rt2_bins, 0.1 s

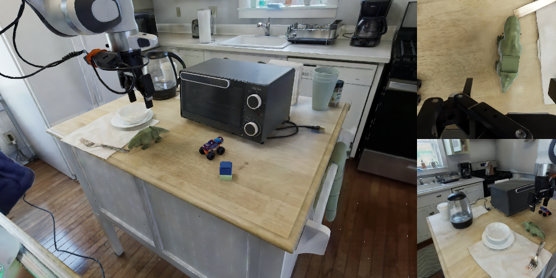R 494 -11 152, 1 -3 -100, 19 98 -3, 88. Camera 26 -559 442, 71 46 -53, 51 -86 -6

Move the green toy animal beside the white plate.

0 128 128 124 128 128 128 1
